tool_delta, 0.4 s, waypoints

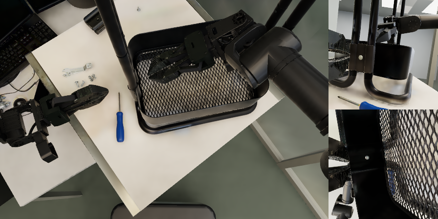R -34 649 291, -87 44 -25, 20 -15 -97, 11. L -167 698 265, 91 3 42, 2 99 -13, 5. Camera 806, 0 96 29, 100 0 0

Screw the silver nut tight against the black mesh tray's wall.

R497503502498499501501 L500500500500500500501
